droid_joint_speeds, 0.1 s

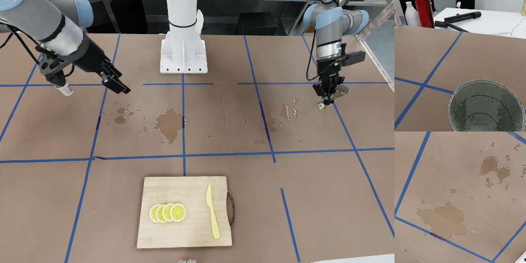R joints 51 -62 116 -100 140 119, 427 -195 273, -15 31 -94, -89 -46 0, 72. L joints -28 -64 -118 -132 -59 -87, 440 597 165, 73 23 -64, 30 -95 -1, 21. Camera 804 5 704, -41 7 -91, 6 100 5

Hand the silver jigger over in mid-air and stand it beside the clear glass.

[-0.08, 0.16, -0.06, -0.03, -0.06, 0.08, 0.17, 0.17, -0.29, -0.04, -0.18, 0.02, 0.62, 1.00]
